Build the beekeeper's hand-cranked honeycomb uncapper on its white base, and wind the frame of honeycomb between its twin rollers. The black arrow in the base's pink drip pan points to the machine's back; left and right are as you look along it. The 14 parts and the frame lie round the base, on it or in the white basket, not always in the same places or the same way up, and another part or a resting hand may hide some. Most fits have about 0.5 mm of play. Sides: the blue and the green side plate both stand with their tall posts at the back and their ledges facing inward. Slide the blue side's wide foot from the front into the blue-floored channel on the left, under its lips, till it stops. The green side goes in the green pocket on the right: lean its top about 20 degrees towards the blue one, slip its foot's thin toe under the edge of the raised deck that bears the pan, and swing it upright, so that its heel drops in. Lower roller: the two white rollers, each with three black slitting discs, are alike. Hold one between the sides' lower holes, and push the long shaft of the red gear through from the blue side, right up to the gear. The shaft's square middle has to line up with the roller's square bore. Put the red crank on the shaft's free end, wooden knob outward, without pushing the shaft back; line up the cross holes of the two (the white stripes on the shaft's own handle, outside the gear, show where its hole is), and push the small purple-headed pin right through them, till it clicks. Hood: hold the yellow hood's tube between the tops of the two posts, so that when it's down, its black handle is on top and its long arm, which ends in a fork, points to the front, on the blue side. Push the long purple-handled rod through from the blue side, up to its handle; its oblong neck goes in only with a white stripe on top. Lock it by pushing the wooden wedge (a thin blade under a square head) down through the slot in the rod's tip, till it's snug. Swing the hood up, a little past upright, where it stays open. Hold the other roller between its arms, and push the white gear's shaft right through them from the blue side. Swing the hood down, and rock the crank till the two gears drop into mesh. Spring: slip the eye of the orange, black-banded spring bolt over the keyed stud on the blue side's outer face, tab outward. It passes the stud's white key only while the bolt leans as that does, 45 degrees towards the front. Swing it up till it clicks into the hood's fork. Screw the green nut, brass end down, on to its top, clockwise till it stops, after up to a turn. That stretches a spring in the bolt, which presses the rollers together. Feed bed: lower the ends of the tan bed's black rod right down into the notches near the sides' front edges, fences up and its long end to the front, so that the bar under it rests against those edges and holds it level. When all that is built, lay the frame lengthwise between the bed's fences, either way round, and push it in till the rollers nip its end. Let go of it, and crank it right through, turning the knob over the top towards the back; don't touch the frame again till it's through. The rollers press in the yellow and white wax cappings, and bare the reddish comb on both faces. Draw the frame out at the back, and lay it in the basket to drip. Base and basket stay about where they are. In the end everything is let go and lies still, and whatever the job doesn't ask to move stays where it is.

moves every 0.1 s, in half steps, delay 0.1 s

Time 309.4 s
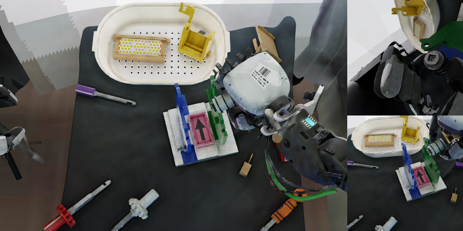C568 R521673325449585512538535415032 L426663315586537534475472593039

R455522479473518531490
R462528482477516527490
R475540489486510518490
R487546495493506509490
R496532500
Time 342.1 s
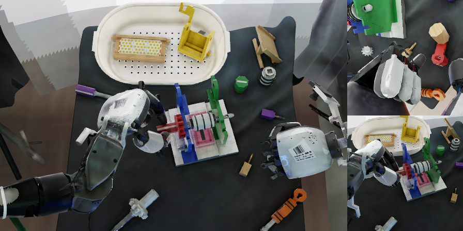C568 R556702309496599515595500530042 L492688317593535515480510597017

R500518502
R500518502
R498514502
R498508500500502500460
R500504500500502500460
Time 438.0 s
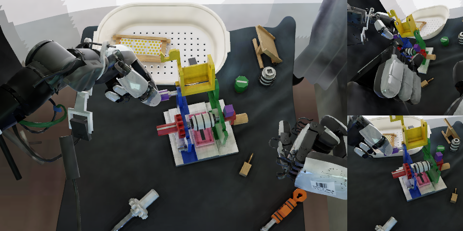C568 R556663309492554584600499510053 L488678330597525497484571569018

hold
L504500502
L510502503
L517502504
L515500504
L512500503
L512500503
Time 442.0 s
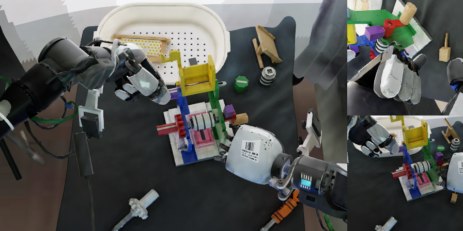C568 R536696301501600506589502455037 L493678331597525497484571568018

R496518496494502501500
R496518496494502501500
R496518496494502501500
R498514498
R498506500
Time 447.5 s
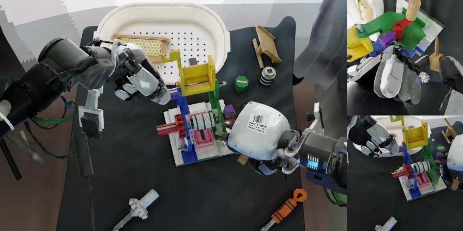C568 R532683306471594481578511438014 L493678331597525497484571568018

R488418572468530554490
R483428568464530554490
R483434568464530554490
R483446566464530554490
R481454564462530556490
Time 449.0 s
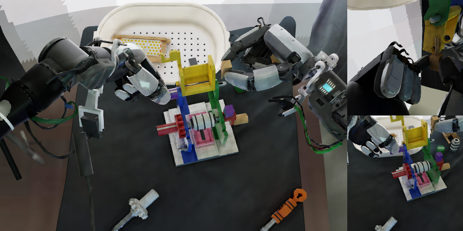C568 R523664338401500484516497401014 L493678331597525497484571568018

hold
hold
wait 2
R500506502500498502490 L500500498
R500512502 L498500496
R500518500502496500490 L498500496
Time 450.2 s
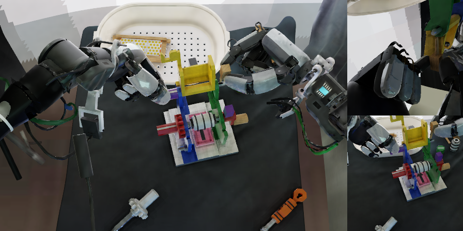C568 R524667339402499482518499402014 L493678331597525498484571569018

L496500496
L496500498
hold
R498502498500498502490
R498502498502496502490
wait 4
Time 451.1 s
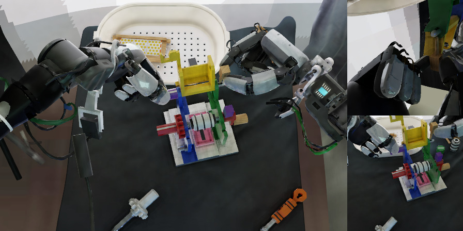C568 R523667339402499480520500402014 L492678331597525498484571569018

R500504500
R500508500
R500512500
R500512500
R498508500
R500506500
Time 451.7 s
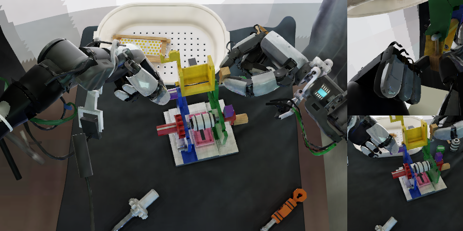C568 R523669338402499480520500402014 L492678331597525498484571568018

hold
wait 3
R496502498
R492504497
R492502497
R496500498
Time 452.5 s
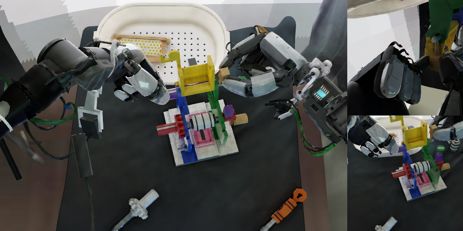C568 R523669338402499480520501402014 L492678331597525498483571568017

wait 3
R500506500
R500512500
R502516502
R500518500
R500518500
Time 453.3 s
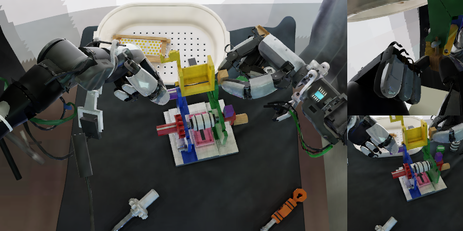C568 R523672338402499480520500402014 L492678331597525498483571568017

R500516500
R500514500
R500514500
R500516500
R500518500
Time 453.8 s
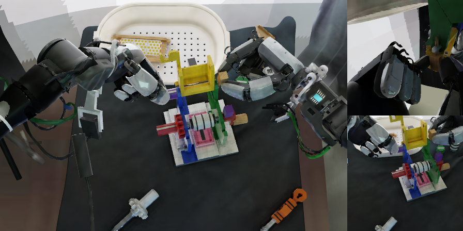C568 R523673338402497480520501402014 L492678331597525498483571568017

R500520500
R500522500
R500522500497500494490
R500522500495500494490
R500522500497500492490
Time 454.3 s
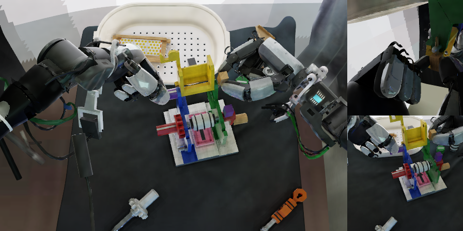C568 R523673338402495479520502402014 L492678331597525498483571568017

R500520500497502492490
R500520500497502492490
R500520498495500492490
R500520500495500494490
R500518500497500494490
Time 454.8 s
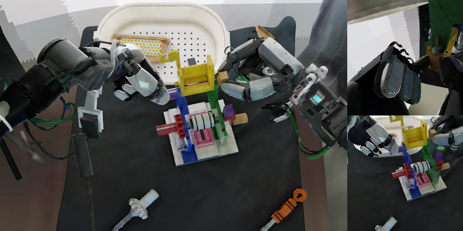C568 R523673339402495480520502402014 L492678331597525498483571568017

R500518498497500494490
R500518498497500494490
R500520496497500494490
R502520496497500494490
R502522496497500494490
R502526496497500494490
R502528496499500492490
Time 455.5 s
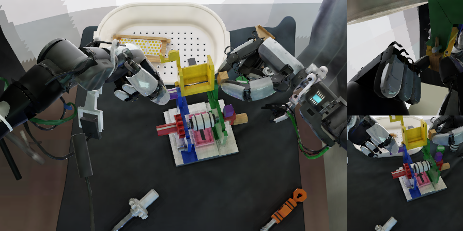C568 R523673339402494480520502402014 L492678331597525498484571568017

R500530496497500492490
R500532496497500492490
R500536496497500492490
R500534496495500490490
R500534496495500488490
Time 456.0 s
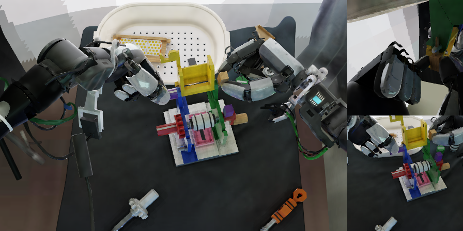C568 R523673339402493480520504402014 L492678331597525498484571568017

R502534496495500488490
R502534496495500488490
R500534496495500488490
R500534496495500488490
R500534496495500488490
R502534496495500488490
R502530496495500488490
R503528494495500488490
R501528494495500488490
R501528494495500490490
R504528496495500490490
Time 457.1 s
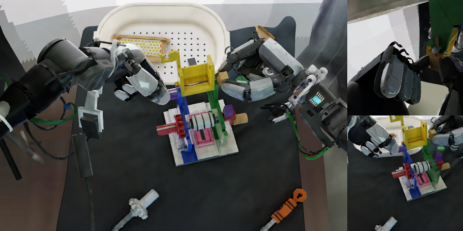C568 R523674339402494480520503402014 L492678331597525498484571568017

R504528496495500490490
R501528494495500490490
R503528494497500490490
R503528494497500490490
R504528496495500490490
R503526494495500490490
R503524494497500490490
R503524494497500490490
R504524496497500490490
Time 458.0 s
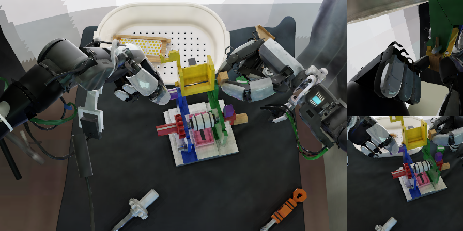C568 R523674339402494480520503402014 L492678331597525498484571568017

R506524495497500490490
R506524495497500490490
R506524495497500490490
R506524495497500490490
R504524496497500490490
R504524496497500490490
R506524495495500490490 L508498499
R506524495495500490490 L512496499
R506522495497500490490 L510496499
R503526494497500490490 L514494499
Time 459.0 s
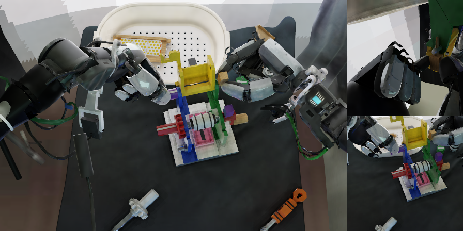C568 R523674339402494481519503402014 L493678331597526498483571569017

R501532492497500490490 L518492498
R501532492497500492490 L520492498
R501534490497498492490 L518492498
R499540488495498490490 L518492498
R499540488495498490490 L518492498
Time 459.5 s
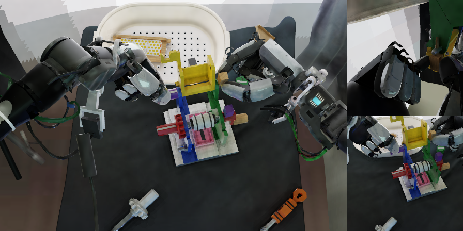C568 R523674339402493481519504402014 L493678331596527498481570568017

R499538488495498488490 L518492498
R499538488495498488490 L518492498
R499538488495498488490 L518494498
R499538490495498488490 L516494498
R499538490495498488490 L514494499
R499538488495498488490 L514494499
R499538488495498488490 L514494499
R499530490495498488490 L506498499
R499522492495498488490 L498502500
R501522494495498488490
R502516496497498488490 L494504501
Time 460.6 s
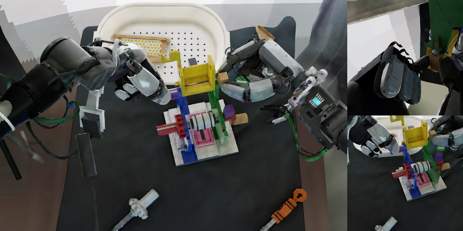C568 R523674339402494481519503402014 L493678331597526498482571568017

R502510496497498490490 L488506501
R504506498497500492490 L484508502
R504500498497500494490 L484508502
R506494499 L486508501
R506492501 L486506501
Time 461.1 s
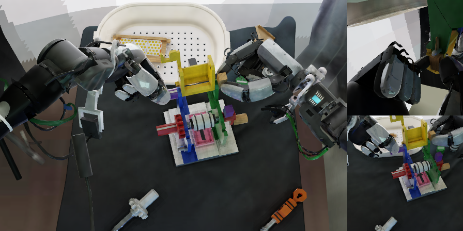C568 R523674338402497481519500402014 L493678331597524498484571569017

R506492499 L486506501
R504494500 L486506501
R506494499 L486508501
R504494500 L488506501
R504494500 L492504501
R506494499 L494504501
R504494500 L494504501
R504494500 L496504498
R504496500 L498504498
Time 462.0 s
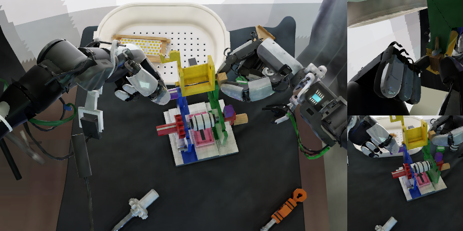C568 R523674338402498480520499402014 L493678331597524497485571569017

R504496502
R504496502
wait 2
R500500500502500500514
R500504502
hold
R496500502498500502496
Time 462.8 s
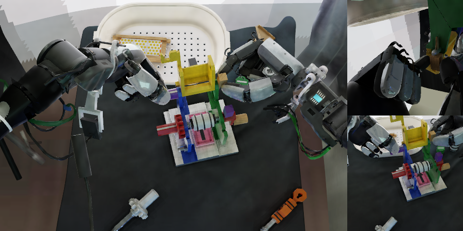C568 R524675338402500480520500402017 L493678331597523498485571569017

R492498503498500504495
R492496503
R492496501
R492496501
R492498501
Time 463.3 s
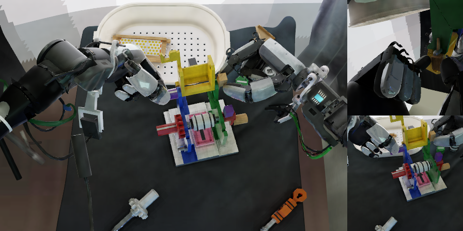C568 R524675339402500480520500402017 L493678331597523498485571569017

R494498501
hold
hold
hold
R500500500500500500521
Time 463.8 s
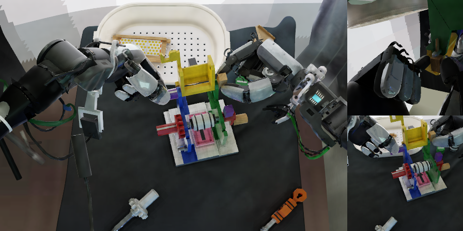C568 R523675338402499480520499402017 L493678331597523498485571569017

R500500500500500500521
R500500500500500500515
R500500500500500500510
R500500500500500500507
R500500500500500500506
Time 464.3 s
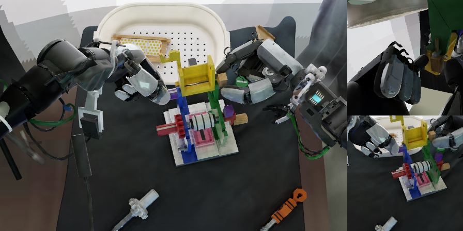C568 R523675338402499480520499402029 L493678331597523498485571569017

R500500500500500500505
R500500500500500500505
R500500500500500500505
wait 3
L500500500500500502525
L500500500500500502525
L500500500500500502518
L506492503500500496512
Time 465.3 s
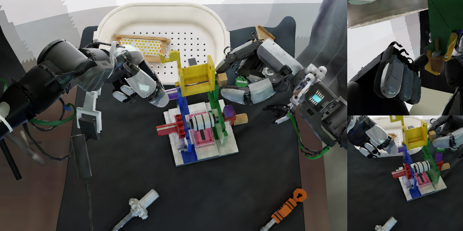C568 R523675338402499480520499402030 L491679331596527497483571568028

L506492503502500496508
L504494504502498496506
L502496502500500498505
L502498500500500500505
L502498500500500500505
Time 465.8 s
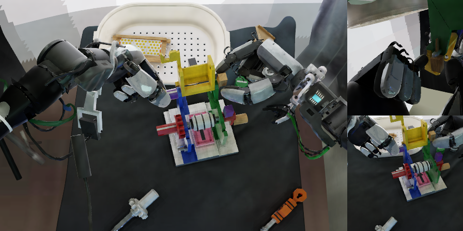C568 R523675338402499480520499402030 L492679331597525497484571568031

L500498500500500500505
L500498500500500500505
L500500500500500500505
L500500500500500500505
R527480505511498493500 L463486496
R554460512521496488500 L426474490
R556474516538492478500 L407460476
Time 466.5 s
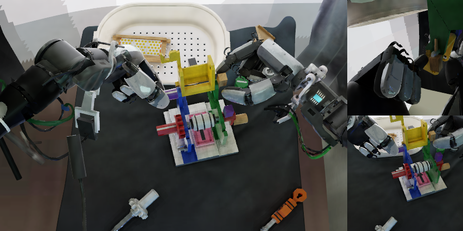C568 R525673338403504477523503403030 L488676329597525494486571569032

R544500515551490468500 L404454464500494498500
R529518509556486462515 L410452451500496498496
R519522506560482461515 L412452449
R519520506562480461512 L412452449
R523516510562482461508 L412452449
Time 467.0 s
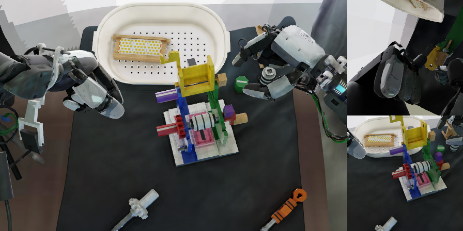C568 R534675341414546479541540418039 L467666319597525495485571569032

R525516509562482461506 L444472468
R525518507562482461505 L474490487
R523520506562480461505 L494500497
R522522502560480461505
R526522503560482461505
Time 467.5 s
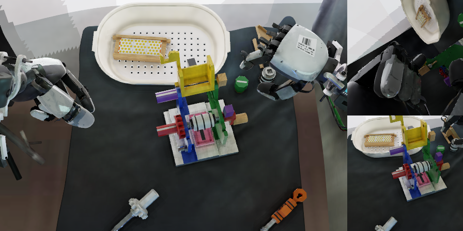C568 R540680343436577501566556451041 L459662315597525498484571568032

R530520503560482459505
R528522501560482459500
R524520499558482462500
R524524497558482460500
R524526497558480460500
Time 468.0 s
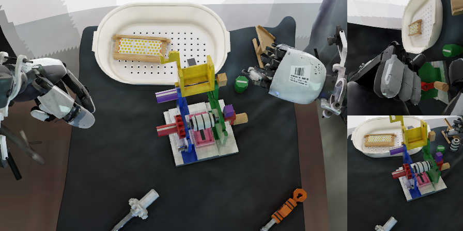C568 R546685346465582546591541496041 L459662315597524497484571568032

R524526499552482462500
R524524501551486464500
R522520502543490469500
R520520498533490472500
R512516499528492479500
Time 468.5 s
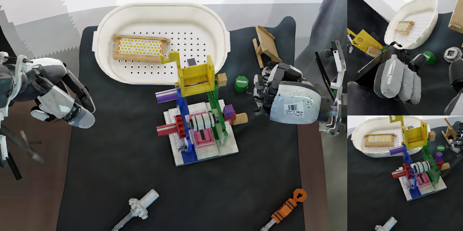C568 R551690346479563575598509520041 L459662315597524497484571568032

R508516499522494484500
R504512498511496491500
R502508498
hold
hold
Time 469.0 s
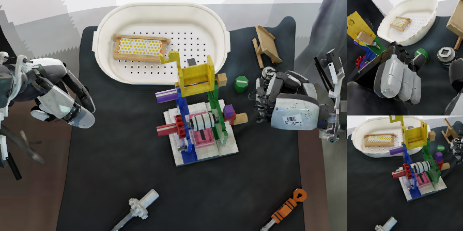C568 R552692346481557580597500523041 L459662315597524497484571568032

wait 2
R501518508
R501532514500502500500
R499534514
R493528513498502502500
R492520515
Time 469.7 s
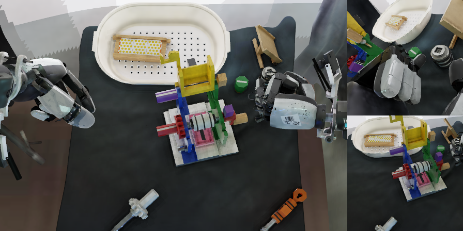C568 R552698349482557580598499522041 L459662315597524497484571568032

R494516515
R495514513
R495510509
R495506509
R493502511
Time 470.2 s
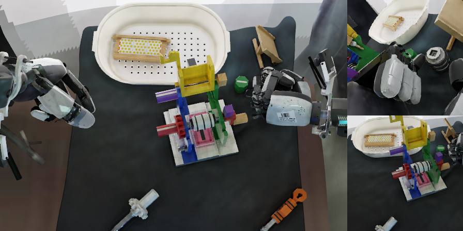C568 R552700351482557580598500522041 L459662315597524497484571568032

R494500515
R493500513
R495498507500500500460
R496498502500500500460
R498498500500500500472
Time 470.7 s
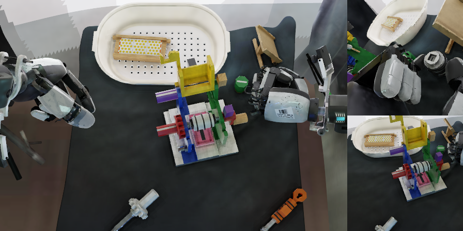C568 R551701353482557580598500522029 L459662315597524497484571568032

R498496502500500502475
R498498500500500502475
R498498500500500500475
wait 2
R502498502
hold
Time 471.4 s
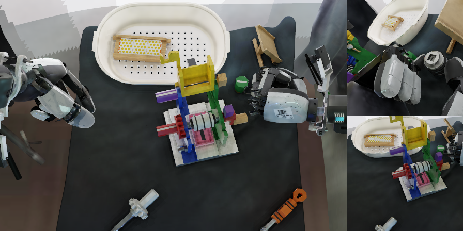C568 R550701353482557580598500522029 L459662315597524497484571568032

R504482502
R506464501
R506448501
R506446501
R506466501
R504486502
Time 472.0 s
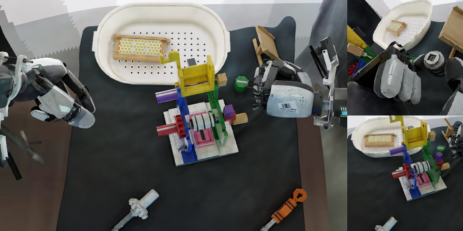C568 R551692353482557580598500522029 L459662315597524497484571568032

R502500500
hold
hold
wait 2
R509480489491506513490
R520458478483512526490
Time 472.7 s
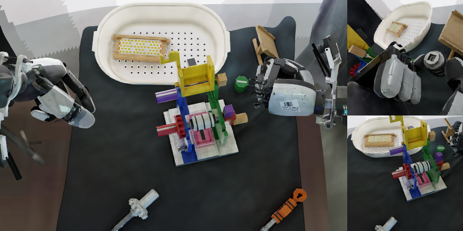C568 R551691353482559579598503520029 L459662315597524497484571568032

R524442475482514534490
R524440475481514532490
R512448477481514532490
R501456476481514532490
R493460475479514532490
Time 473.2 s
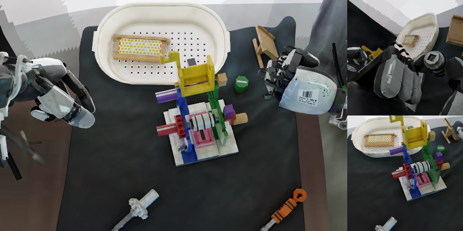C568 R554679347473565571594534505029 L459662315597524497484571568032

R489462473479514532490
R483462474481514532490
R481466474481514532490
R475468472479514532490
R471468473479514532490
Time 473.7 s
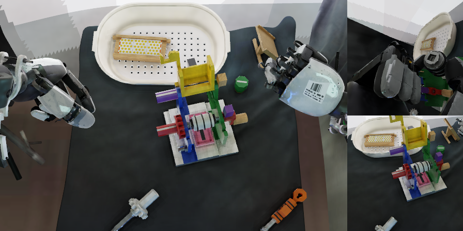C568 R549671342462568563581558486029 L459662315597524497484571568032

R467468473479512532490
R465470474479512532490
R461472474481514532490
R457474472480514534490
R449478471480512534490
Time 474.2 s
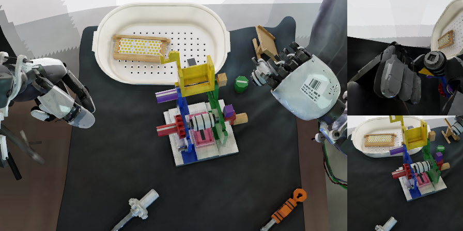C568 R542665337452567557562572468029 L459662315597524497484571568032

R447478473480512534490
R437482471478510535490
R430484469478510535490
R427488472481510532490
R429494475483506530490
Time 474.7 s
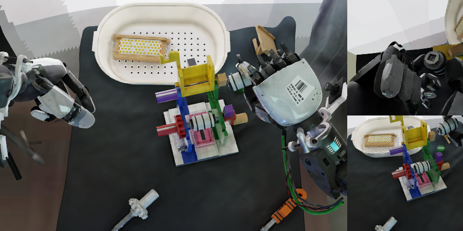C568 R528661331440561553533578447029 L459662315597524497484571568032

R435496477487504526490
R460496486494502515490
R468498497495502511490
R473502509495504509490
R473504509495502511490
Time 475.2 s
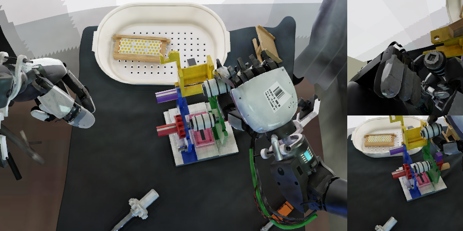C568 R518661329435557550521577440029 L459662315597524497484571568032

R475504509497502508490
R481504508499502506490
R483500508499502506490
R485500508
R485500508499502506490
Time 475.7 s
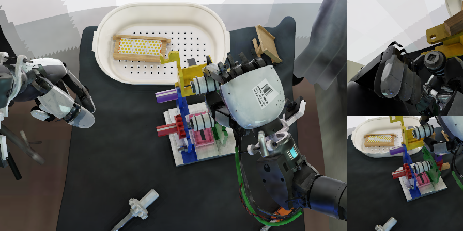C568 R514662330433555550517577438029 L459662315597524497484571568032

R487502505
R490500505
R496498502
R500496502
hold
